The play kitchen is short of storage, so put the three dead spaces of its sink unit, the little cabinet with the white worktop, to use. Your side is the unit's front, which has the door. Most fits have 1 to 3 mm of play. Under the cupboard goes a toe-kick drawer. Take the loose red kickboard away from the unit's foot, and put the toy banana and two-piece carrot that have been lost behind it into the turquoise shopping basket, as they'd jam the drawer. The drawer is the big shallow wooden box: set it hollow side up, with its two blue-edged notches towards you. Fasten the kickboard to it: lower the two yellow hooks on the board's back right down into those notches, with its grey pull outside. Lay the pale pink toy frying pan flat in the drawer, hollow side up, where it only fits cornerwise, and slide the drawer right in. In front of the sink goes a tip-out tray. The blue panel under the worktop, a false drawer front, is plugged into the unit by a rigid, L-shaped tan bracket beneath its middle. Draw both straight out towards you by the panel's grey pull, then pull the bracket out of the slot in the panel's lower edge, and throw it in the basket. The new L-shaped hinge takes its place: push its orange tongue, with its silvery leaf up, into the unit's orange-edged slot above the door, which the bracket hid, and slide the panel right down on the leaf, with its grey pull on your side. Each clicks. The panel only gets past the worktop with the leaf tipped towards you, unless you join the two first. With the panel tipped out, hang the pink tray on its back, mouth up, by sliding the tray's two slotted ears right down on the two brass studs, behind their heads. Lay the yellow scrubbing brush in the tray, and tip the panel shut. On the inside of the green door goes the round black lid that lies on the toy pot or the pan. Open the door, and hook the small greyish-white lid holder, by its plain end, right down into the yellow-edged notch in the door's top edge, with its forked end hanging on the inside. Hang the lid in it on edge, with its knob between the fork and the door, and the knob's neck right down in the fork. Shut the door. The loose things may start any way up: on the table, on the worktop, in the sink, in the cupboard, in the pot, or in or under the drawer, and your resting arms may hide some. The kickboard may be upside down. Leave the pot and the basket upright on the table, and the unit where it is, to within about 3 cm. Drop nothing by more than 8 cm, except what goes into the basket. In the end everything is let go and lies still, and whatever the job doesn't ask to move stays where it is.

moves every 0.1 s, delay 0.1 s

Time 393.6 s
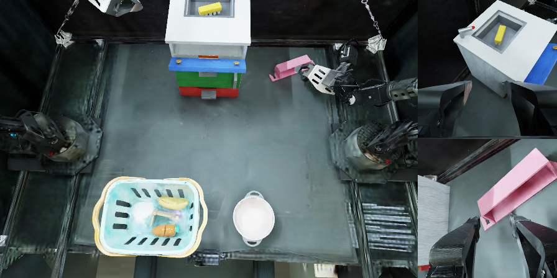C570 R575677376463550578579561498033 L460605373558570542443498582042

R518510504513492482495 L516507492496503499500
R518510503513492482495 L516507492496503499500
R519510504512492482500 L516507491496503499500
R520509504512493482500 L516507491496503499500
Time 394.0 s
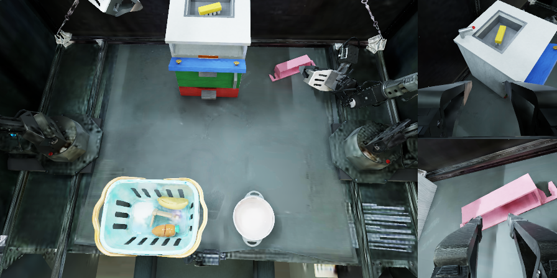C570 R580679379465544583590542516028 L460605373558570542443498582042

R521510504512493482500 L516507491495503499500
R520509504511494484500 L516507492495503499500
R518508503509495487500 L516507492495503499500
R515507501507496489500 L516508492496503499500
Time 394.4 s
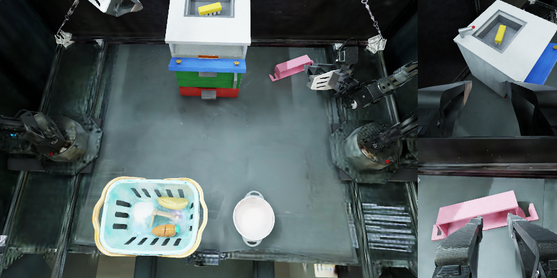C570 R586681383466538586594519529027 L460605373558570542443498582042

R511506497504497493500 L516507492496504499500
R509506496503498494493 L516507492496503499500
R510506496503498495493 L516507492496503499500
R510506496503498494500 L516507492496503499500
